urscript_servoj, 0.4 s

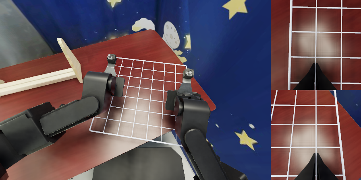R joints 6 5 29 -123 18 -34 81, 438 -140 57, 64 -11 -76, -16 -99 1, 2. L joints 28 -27 -62 118 14 58 -90, 479 106 58, 47 -8 -88, -15 -99 0, 2. Torso joints 100. Base. Camera 219 24 476, 51 -1 -86, -1 -100 0
servoj([0.0972, 0.0816, 0.5004, -2.1426, 0.3206, -0.5945, 1.4209]) # right
rq_move(249) # right
servoj([0.4812, -0.4647, -1.0847, 2.0577, 0.2414, 1.0121, -1.5654]) # left
rq_move(250) # left
set_torso([0.100])
set_base([0.000, 0.000, 0.0000])

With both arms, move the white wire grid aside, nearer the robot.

servoj([0.1833, 0.0657, 0.4758, -2.1427, 0.3007, -0.5724, 1.3031]) # right
rq_move(255) # right
servoj([0.4640, -0.4887, -1.1654, 2.0707, 0.2628, 1.0810, -1.4744]) # left
rq_move(255) # left
